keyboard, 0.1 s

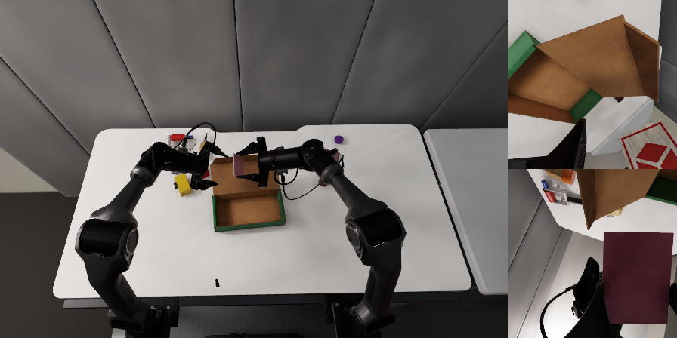R -30 778 446, -85 51 13, 4 30 -95, 63. L -101 821 457, 63 74 24, 35 -55 76, 85. Camera 1025, 1 87 49, 100 -1 0

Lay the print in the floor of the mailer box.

R> d1 x4 L> d2 r6 s2 k4 q3 l4
